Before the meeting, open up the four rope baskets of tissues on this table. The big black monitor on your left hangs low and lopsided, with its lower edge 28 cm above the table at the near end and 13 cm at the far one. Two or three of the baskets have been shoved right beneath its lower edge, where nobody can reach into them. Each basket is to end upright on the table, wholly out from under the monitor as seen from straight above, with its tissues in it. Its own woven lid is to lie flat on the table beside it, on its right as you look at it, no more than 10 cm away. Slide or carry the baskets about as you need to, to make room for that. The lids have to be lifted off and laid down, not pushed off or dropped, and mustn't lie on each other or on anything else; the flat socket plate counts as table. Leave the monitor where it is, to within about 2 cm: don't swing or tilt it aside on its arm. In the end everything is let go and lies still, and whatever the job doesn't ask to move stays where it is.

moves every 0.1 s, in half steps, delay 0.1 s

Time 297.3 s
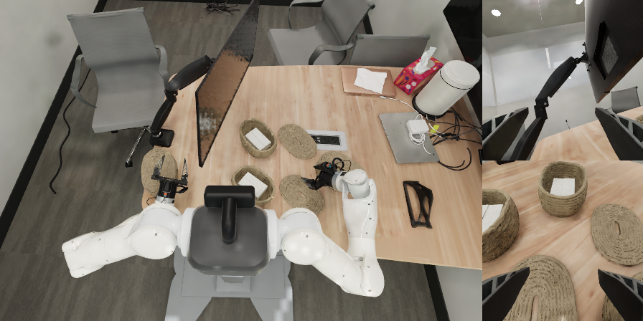C563 R580773376450570550570499572079e598730267 L433749382520464591596526490080e382719280

R574498501
R574498501500498500500
R572500500499496502500
R572500500
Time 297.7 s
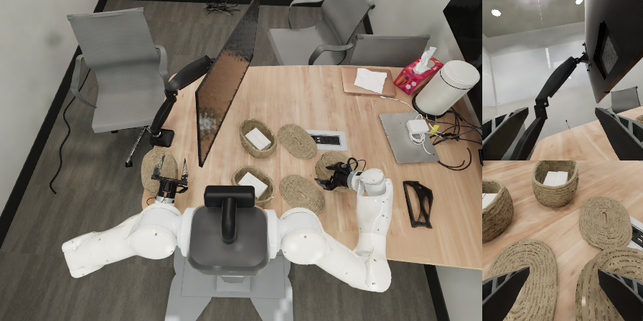C563 R594773376448571548567499574079e602726270 L433749382520464591596526490080e382719280

R544502500e521472512
R535502500500500500500e519468511
R539506496
R542506495497498501500
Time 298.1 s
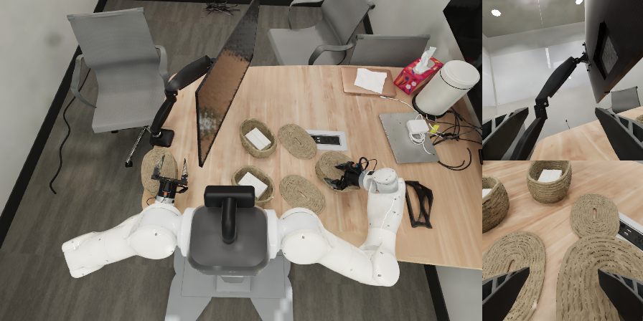C563 R604773376447570548566499575079e606721273 L433749382520464591596526490080e382719280

R525504498
R522502501
R520502500e514476508
R520500500e514470508
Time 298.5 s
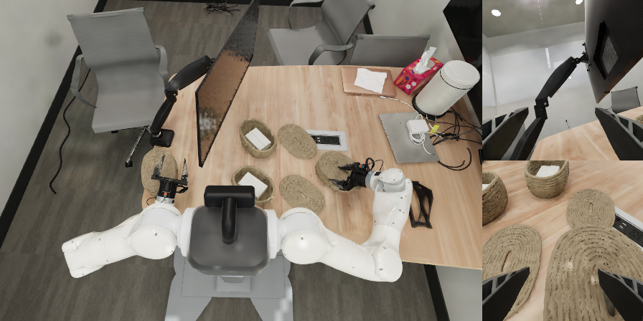C563 R610773376446570547565500576079e608718276 L433749382520464591596526490080e382719280

R517506497
R515506496
R516502498
R515500500500498500500
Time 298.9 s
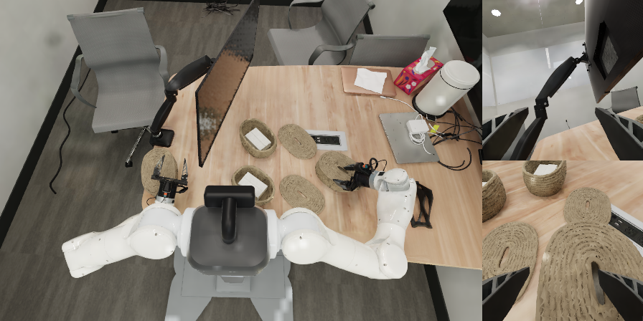C563 R613773375446571546565500576079e610715277 L433749382520464591596526490080e382719280

R511502500e509478509
R504502500e507482503
R502504496
hold
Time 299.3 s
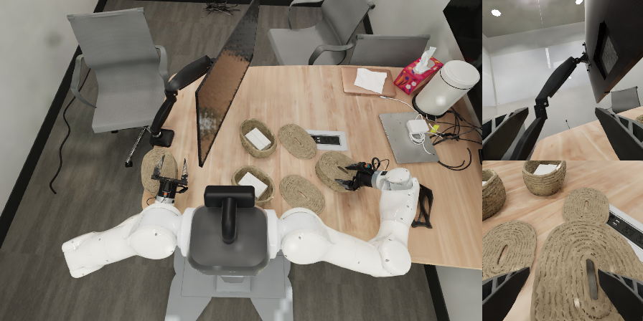C563 R615773376446570546565500576079e611712279 L433749382520464591596526490080e382719280

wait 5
R490510507
R481516513
R480514511
R489512506
